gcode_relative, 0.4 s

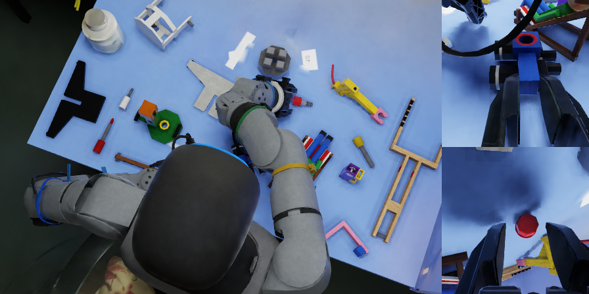R 335 -53 23, 38 -45 -81, 92 12 37, 35. L 166 18 32, 61 -75 -27, -78 -63 0, 16. Camera -14 -32 1008, 20 8 -98, 36 -93 0

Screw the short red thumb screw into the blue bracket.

T1 G91 G1 X0.3 Y-0.9 Z-1.2 A0.0 B0.0 C0.0 S34.5
T2 G91 G1 X0.0 Y0.0 Z0.0 A0.0 B0.0 C0.0 S0.0
